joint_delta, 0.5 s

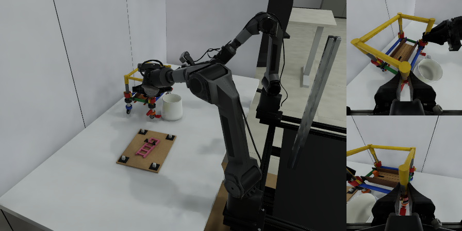R joints 24 98 -43 14 -32 -10, 432 -157 134, 91 24 -34, 26 -97 0, 14. L joints -24 110 -83 -53 34 75, 433 14 138, 39 -66 -64, -87 -49 -2, 15. Camera -31 842 643, 34 -77 -55, -91 -41 0

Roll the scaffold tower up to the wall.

R498521513492471512486 L501514510478492516485
